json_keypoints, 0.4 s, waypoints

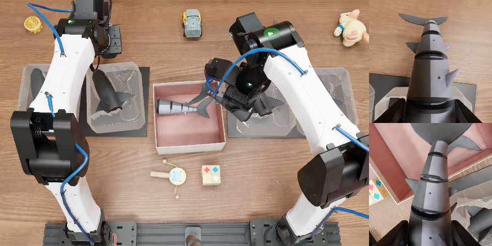R 315 -97 190, -9 17 -98, 88 -44 -16, 37. L 502 234 156, 46 2 -89, 8 -100 2, 42. Camera 28 38 907, 31 -2 -95, -1 -100 1
{"right": {"points": [326.2, -117.5, 307.5, 290.1, -84.5, 194.2, 340.5, -109.7, 185.2]}, "left": {"points": [446.6, 232.0, 262.2, 504.6, 202.9, 156.6, 499.6, 264.9, 155.1]}}

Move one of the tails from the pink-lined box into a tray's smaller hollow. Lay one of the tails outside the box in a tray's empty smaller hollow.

{"right": {"points": [342.9, -225.8, 334.4, 353.3, -192.9, 219.0, 359.3, -211.7, 215.9]}, "left": {"points": [357.0, 331.3, 288.0, 421.4, 315.7, 187.4, 421.7, 335.7, 186.5]}}
